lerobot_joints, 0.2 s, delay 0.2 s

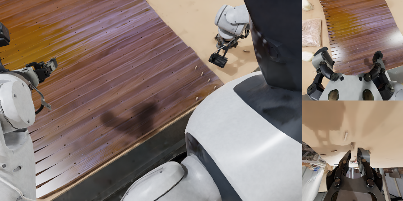R joints 18 -25 -30 -114 -39 -57 76, 375 -375 36, 13 -36 -93, 92 39 -2, 18. L joints 67 -22 -108 -122 11 12 -75, 453 348 341, 77 -21 -60, -26 -97 1, 120. Camera 10 274 807, 37 -26 -89, -56 -83 1
{"right_j1.pos": 18.4, "right_j2.pos": -25.5, "right_j3.pos": -30.1, "right_j4.pos": -113.5, "right_j5.pos": -38.8, "right_j6.pos": -57.2, "right_j7.pos": 75.8, "right_grip.pos": 15, "left_j1.pos": 66.6, "left_j2.pos": -22.0, "left_j3.pos": -107.6, "left_j4.pos": -121.7, "left_j5.pos": 10.5, "left_j6.pos": 12.3, "left_j7.pos": -75.4, "left_grip.pos": 100}

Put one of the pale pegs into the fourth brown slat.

{"right_j1.pos": 22.3, "right_j2.pos": -23.6, "right_j3.pos": -36.8, "right_j4.pos": -116.8, "right_j5.pos": -47.6, "right_j6.pos": -55.8, "right_j7.pos": 68.7, "right_grip.pos": 15, "left_j1.pos": 66.6, "left_j2.pos": -22.0, "left_j3.pos": -107.6, "left_j4.pos": -121.7, "left_j5.pos": 10.5, "left_j6.pos": 12.3, "left_j7.pos": -75.4, "left_grip.pos": 100}
